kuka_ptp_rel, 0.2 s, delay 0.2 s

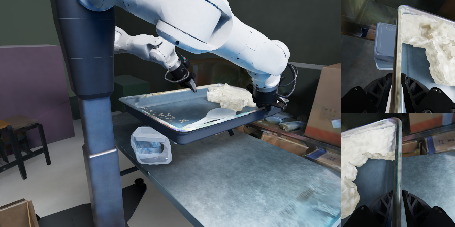R joints -73 -19 56 -85 87 36 2, 471 -386 232, 56 26 -79, 4 -96 -29, 14. L joints 37 -62 -5 -103 -108 -3 68, 450 -20 239, 63 -17 -76, 5 -96 26, 14. Camera -246 -808 504, 55 76 -34, 81 -58 0

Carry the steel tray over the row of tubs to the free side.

R: PTP_REL {A1 1.43, A2 -0.04, A3 -1.90, A4 8.99, A5 -5.43, A6 -2.19, A7 10.12}
R: GRIP(0.0)
L: PTP_REL {A1 1.02, A2 -8.60, A3 1.68, A4 6.60, A5 1.84, A6 -2.50, A7 1.71}
L: GRIP(0.0)
